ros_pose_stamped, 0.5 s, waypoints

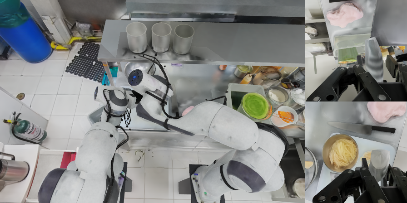R 385 11 349, 28 -30 -91, -95 -24 -21, 29. L 386 37 308, 21 -80 -56, 97 14 17, 46. Camera -97 39 1218, 46 1 -89, 3 -100 1
right_pose: {position: {x: 0.3845, y: 0.0113, z: 0.3495}, orientation: {x: 0.761, y: -0.614, z: 0.208, w: 0.028}}
right_gripper: {position: 0.0288}
left_pose: {position: {x: 0.3856, y: 0.0372, z: 0.3084}, orientation: {x: 0.608, y: 0.640, z: -0.245, w: 0.401}}
left_gripper: {position: 0.0456}

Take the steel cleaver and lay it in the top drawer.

right_pose: {position: {x: 0.3850, y: 0.0111, z: 0.3496}, orientation: {x: 0.761, y: -0.614, z: 0.208, w: 0.028}}
right_gripper: {position: 0.0003}
left_pose: {position: {x: 0.3866, y: 0.0383, z: 0.3085}, orientation: {x: 0.605, y: 0.644, z: -0.244, w: 0.399}}
left_gripper: {position: 0.0000}
